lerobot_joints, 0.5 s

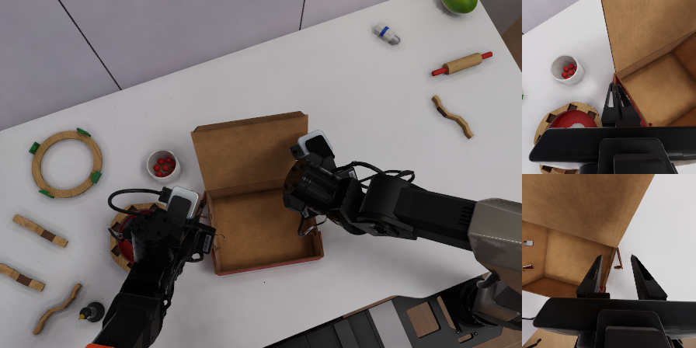R joints 46 108 -81 39 -20 38, 309 -99 92, 48 3 -88, 5 -100 -1, 48. L joints -31 102 -43 -22 -7 8, 350 100 68, 58 -50 -64, -66 -75 -1, 2. Camera 171 51 843, 24 -9 -97, -36 -93 0
{"right_j1.pos": 45.7, "right_j2.pos": 107.6, "right_j3.pos": -80.6, "right_j4.pos": 38.7, "right_j5.pos": -19.5, "right_j6.pos": 38.2, "right_grip.pos": 50, "left_j1.pos": -31.4, "left_j2.pos": 101.6, "left_j3.pos": -43.2, "left_j4.pos": -21.8, "left_j5.pos": -7.0, "left_j6.pos": 8.5, "left_grip.pos": 2}

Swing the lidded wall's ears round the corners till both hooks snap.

{"right_j1.pos": 48.3, "right_j2.pos": 114.3, "right_j3.pos": -93.1, "right_j4.pos": 51.6, "right_j5.pos": -25.2, "right_j6.pos": 56.3, "right_grip.pos": 64, "left_j1.pos": -31.4, "left_j2.pos": 101.6, "left_j3.pos": -43.2, "left_j4.pos": -21.8, "left_j5.pos": -7.0, "left_j6.pos": 8.5, "left_grip.pos": 0}
